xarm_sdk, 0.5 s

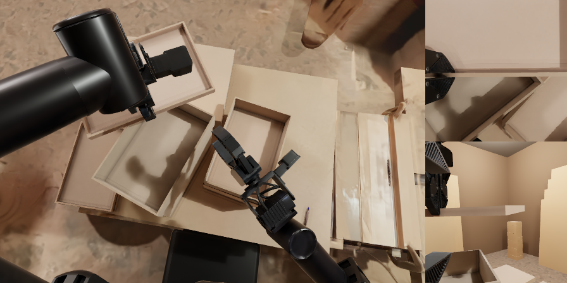R 431 91 462, 65 76 0, 0 0 -100, 103. L 447 260 471, 4 3 -100, -83 -55 -5, 6. Camera 215 49 1096, 28 5 -96, 18 -98 0
right.set_servo_cartesian([431.5, 91.0, 461.7, -90.0, 0.0, -40.8])
right.set_gripper_position(850)
left.set_servo_cartesian([447.0, 259.8, 471.3, -177.3, 0.1, -56.6])
left.set_gripper_position(46)

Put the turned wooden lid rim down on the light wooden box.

right.set_servo_cartesian([431.5, 91.0, 461.7, -90.0, 0.1, -40.8])
left.set_servo_cartesian([446.3, 169.7, 467.1, -179.8, 0.0, -70.9])
left.set_gripper_position(0)
